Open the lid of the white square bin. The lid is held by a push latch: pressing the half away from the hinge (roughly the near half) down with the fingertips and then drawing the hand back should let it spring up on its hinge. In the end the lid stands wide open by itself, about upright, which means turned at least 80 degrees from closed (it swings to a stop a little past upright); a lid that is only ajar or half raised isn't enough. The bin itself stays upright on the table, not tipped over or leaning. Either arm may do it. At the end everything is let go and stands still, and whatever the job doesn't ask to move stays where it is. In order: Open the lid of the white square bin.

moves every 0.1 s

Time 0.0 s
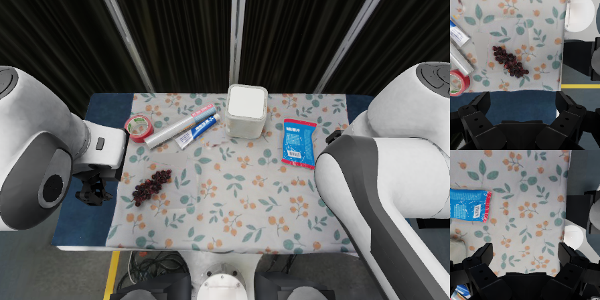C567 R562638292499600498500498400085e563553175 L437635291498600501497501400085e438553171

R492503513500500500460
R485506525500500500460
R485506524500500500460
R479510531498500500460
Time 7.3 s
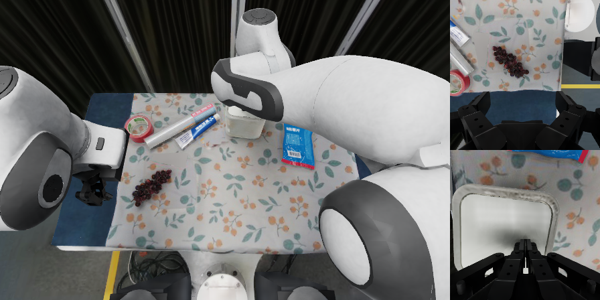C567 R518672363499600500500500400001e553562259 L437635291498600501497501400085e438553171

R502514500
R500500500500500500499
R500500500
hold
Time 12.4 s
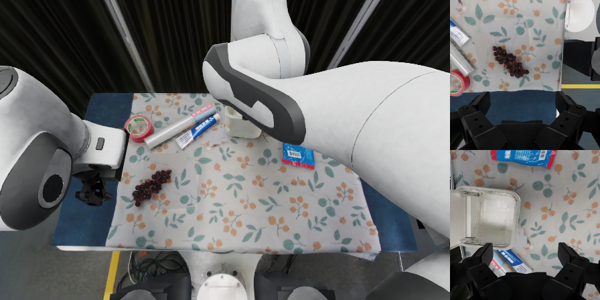C567 R516648348500600501500501400085e555551239 L437635291498600501497501400085e438553171

hold
hold
hold
hold
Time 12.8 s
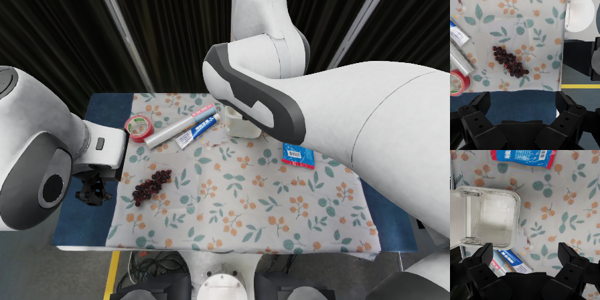C567 R516648348500600501500501400085e555551239 L437635291498600501497501400085e438553171

done
